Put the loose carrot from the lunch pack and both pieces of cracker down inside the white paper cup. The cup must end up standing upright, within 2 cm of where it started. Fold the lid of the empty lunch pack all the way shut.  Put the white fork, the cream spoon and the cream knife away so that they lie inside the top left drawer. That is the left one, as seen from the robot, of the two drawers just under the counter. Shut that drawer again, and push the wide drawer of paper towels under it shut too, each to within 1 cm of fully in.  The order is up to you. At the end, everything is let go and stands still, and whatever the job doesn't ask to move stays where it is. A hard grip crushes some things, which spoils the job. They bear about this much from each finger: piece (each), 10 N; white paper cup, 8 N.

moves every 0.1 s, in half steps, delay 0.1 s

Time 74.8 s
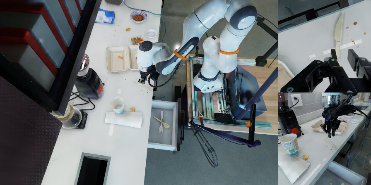C563 R504768405499600500456500410027e602638424

R480504498
R482506499
R483506497
R489506496
R494504494
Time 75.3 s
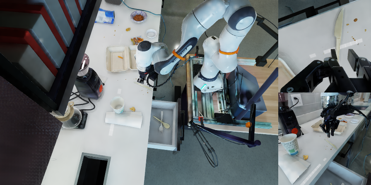C563 R502768406500600501456501410027e601639423

R500500493
R502498492
R504496493
R505496496
R504498498
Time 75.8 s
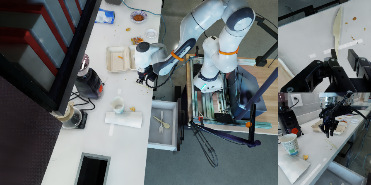C563 R501769405500600501456501410027e599639423

R503498499
R504498500
R504498500
R504498500
R504498500
R504498500
R504498500
R504498500
R504498500
hold
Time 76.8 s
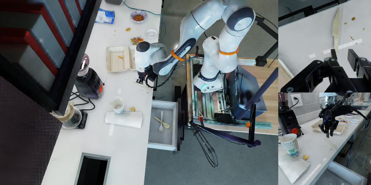C563 R501768405500600500456500410027e600639423

hold
hold
hold
hold
hold
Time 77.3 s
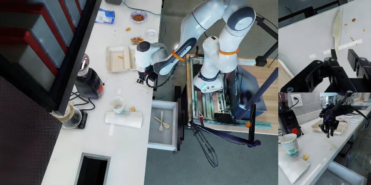C563 R502768405501600500456500410027e600639423

hold
R494522503
R493542505500504500500
R491542504
R484550504
R480554502
R480544502
R482544503
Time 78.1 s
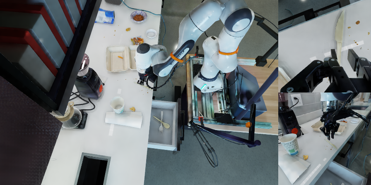C563 R503774405502600500454500411027e597639422

R482540503
R483534502
R483534502
R483532502
R483534502
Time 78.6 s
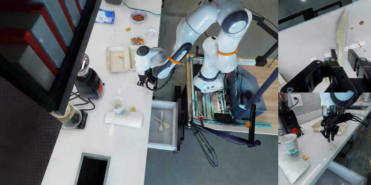C563 R503778405502600500454501411027e594640420

R483530502
R486528501
R486526501
R486524501
R484522500
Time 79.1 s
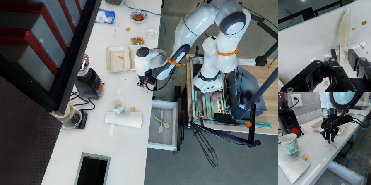C563 R502781405502600500454501411027e592641419

R484520500
R484520500
R484518500
R486518501
R486516501
R486516501
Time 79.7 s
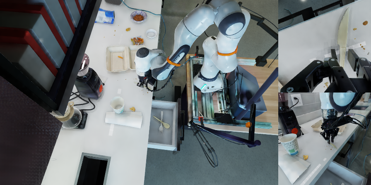C563 R502782405502600500454500411027e591641419

R488514500
R491512499
R494506499
R500500500
hold
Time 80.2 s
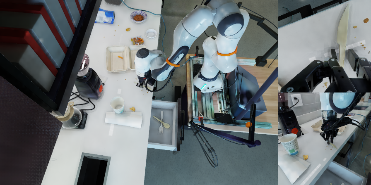C563 R501783406500600500454500411027e590642418

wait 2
R498500499
R496498500
R496498500
R496498500
R496498500
R496498500
R496498500500502500472
R496498500500502500472
R496498500500502500476
R498500499500502500485
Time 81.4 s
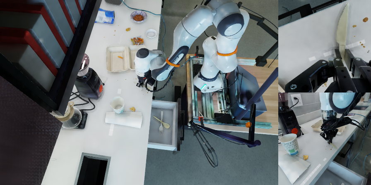C563 R501783405500600500454500411009e590642418

R498500499500502500491
R498500499500502500491
R498500499500502500490
hold
hold
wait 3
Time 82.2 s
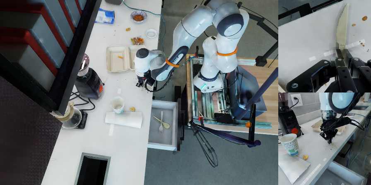C563 R500783405500600500453500412009e590642418

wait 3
R503474499
R503450499
R523446476501506498491
R547446456501514498491
R555458453501514498491
R570470444503514499491
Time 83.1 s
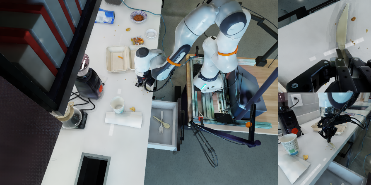C563 R501777400500600499448499415009e593640419

R580480442503514499491
R589484439503514499491
R574486457503510499491
R574484457503514499491
R572484456502520501491
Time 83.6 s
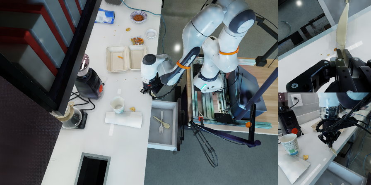C563 R511776388501600499440499420009e599639419

R580486447502524501490
R568486459503518502490
R569486457503518502490
R570486455503520502491
R577486448503522502490
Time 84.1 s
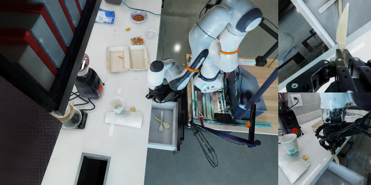C563 R521776377501600499428500430009e604638419

R563488463502516501490
R565490459502516501491
R568494459502520501490
R575498447501524503490
R563496460501518503490
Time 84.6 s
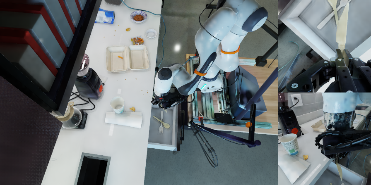C563 R531776366501600500420501440009e606638418

R549524475499512502490
R534550490499508502490
R526576495499506502490
R521596496
R515606497
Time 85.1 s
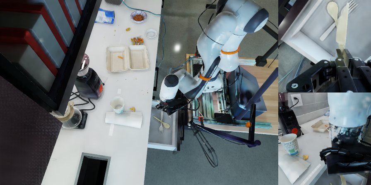C563 R537784361501600500416500445009e603639414

R510608499
R506582501
R504580500
R500582500
R498590499
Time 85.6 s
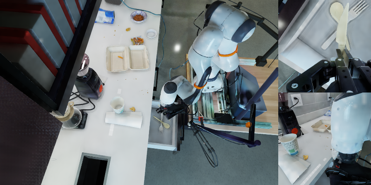C563 R538800361501600500416501446009e590644405

R496572500
R496576500
R492572498
R493568496
R495550497
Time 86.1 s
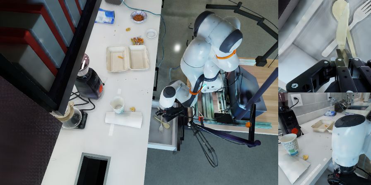C563 R538814362501600500415501447009e580650398

R495542497
R495536497
R495532497
R497524498
R499520497
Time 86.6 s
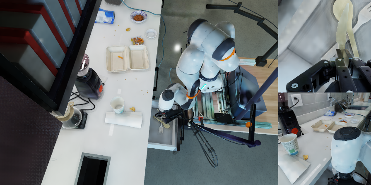C563 R538821362502600500415501447009e574656393

R499518497
R498518499
R498518499
R498520499
R498518499
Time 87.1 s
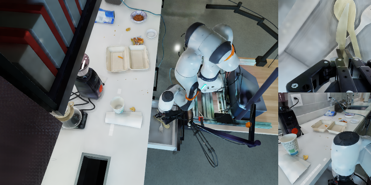C563 R538825362502600500415501447009e572659391

R498512499
R498506499
hold
R499498497
R499496497
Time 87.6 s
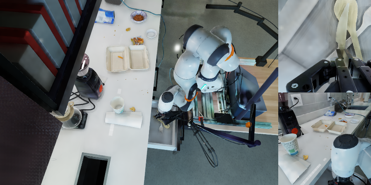C563 R538827361501600500416501446009e571660390

hold
hold
hold
hold
hold
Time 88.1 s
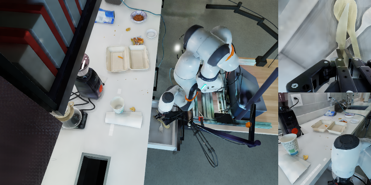C563 R538826361500600500416500445009e571660389

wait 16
R502500501500500500519
R502500501500500500519
R502500501500500500518
R500500500500500500509
hold
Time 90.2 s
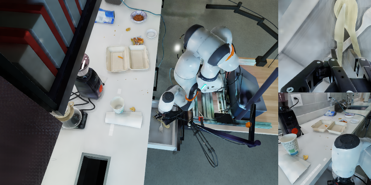C563 R538826361500600500416501445028e571660390

hold
hold
hold
hold
hold
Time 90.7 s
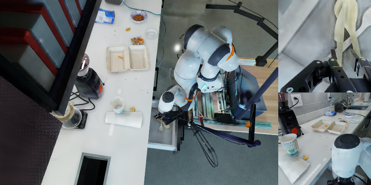C563 R538826361500600500416501445028e572659390

hold
R500464500
R500428500
R503386502
R509356505
R523338511500494496471
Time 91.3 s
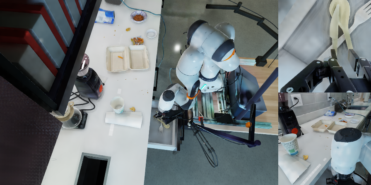C563 R536816360499600500416499445028e579653396

R535332516500490493471
R557346526500482488475
R574364532502476485485
R589402534505468480494
R595436532507462476500
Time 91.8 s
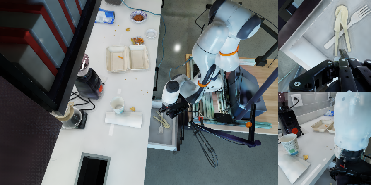C563 R544790363504600502422505437000e600640411

R601466529509460473500
R605484522510458471500
R580494510507468476500
R579496507507468476500
R586494508508466475500
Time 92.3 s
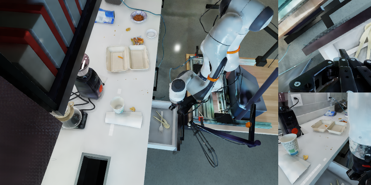C563 R560786368516598512439519423000e610638417

R570494504504472477500
R574496504504470477500
R579498507506466474500
R570520506503460474500
R556540503497458477500
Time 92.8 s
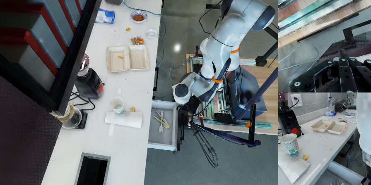C563 R572787372525594522458530414000e610638416

R533564499493460480500
R515582495490464482500
R493568492490470485500
R478550490493474489500
R461530491492478493500
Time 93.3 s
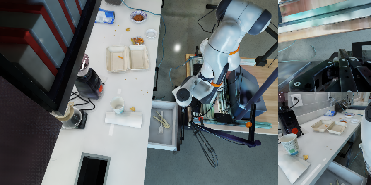C563 R576796374527593524480530407000e605639412

R448516490493478496500
R430510494498480508500
R419510496499484518500
R407514497502484529500
R394514498501488538500
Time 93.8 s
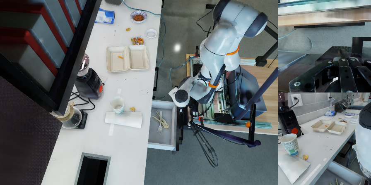C563 R568797375518595527489529405000e602640410

R384518500503488543500
R380518499501488547500
R410518496500492532500
R411522497499492530500
R407524497501492531500
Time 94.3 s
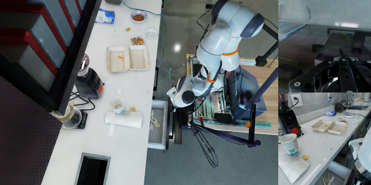C563 R552799377490595530489529405000e599640409

R393532497501492533500
R382538500502492532500
R397536498501494522500
R400538497503496518500
R401538495503496518500
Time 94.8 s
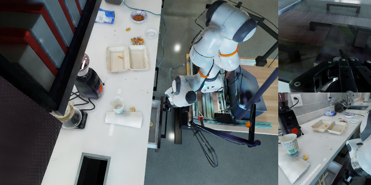C563 R538801379470591529489527404000e592643406

R404536495502496517500
R405534496503496515500
R412530495504496514500
R420528495503496511500
R430526494504496509500e449530477
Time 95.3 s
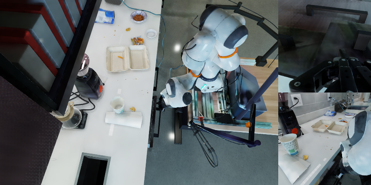C563 R528804380462588529489527404000e586646402

R443522494503498506500
R447520495503498506500
R451518497503498506500
R451516497503498506500
R450516499503498506500
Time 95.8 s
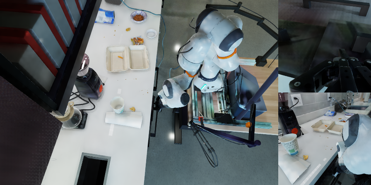C563 R522806380458586528489526404000e582648401

R447516499505498507500
R447516499506498506500
R453516498504498505500
R459514499504500505500
R463512499
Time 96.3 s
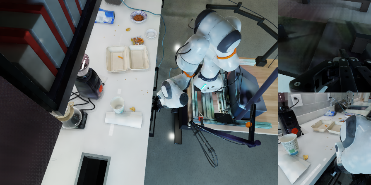C563 R519807380456585528489526404000e581649400

R465512500
R467512501
R469510501
R477508500
R485506498
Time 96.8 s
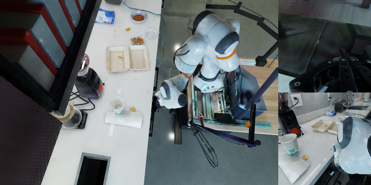C563 R517808380455585529489527404000e579650399

R485500498
R485496498
R487496499
R487494499
R518476497501502494500
R550458497504504486500
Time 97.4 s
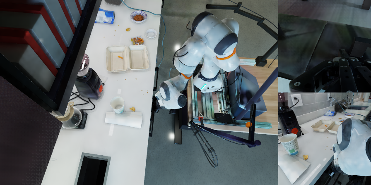C563 R517809380456585529489527404000e580650399

R570426492502508473500
R585396489499508462500
R572372491491508456500
R551358495485506454500
R530360497481506454500
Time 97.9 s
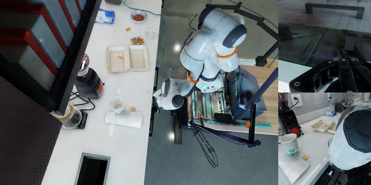C563 R522795375477592531486529405000e588645405

R516368493479506453500
R497392482477512464540
R479414469477518475540
R459444462480526491537
R447466460483534502528
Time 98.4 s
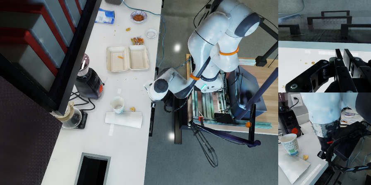C563 R516774373497598521480520404020e598640413

R463486469487526502519
R457498466488530505511
R447504460487536506500
R455504462487530506500
R445504459486532508500
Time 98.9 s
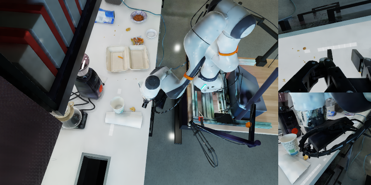C563 R505770369494598517461513409040e594641411

R444506458487532511500
R444504458487532511500
R450504459488526509500
R458506464490522508500
R467506469492518507500
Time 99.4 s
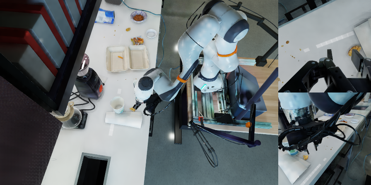C563 R495770365491599514446507416040e588644409

R475504471492516507500
R480504475493512505500
R484502477493510505500
R485502478494508506500
R488504477494508506500
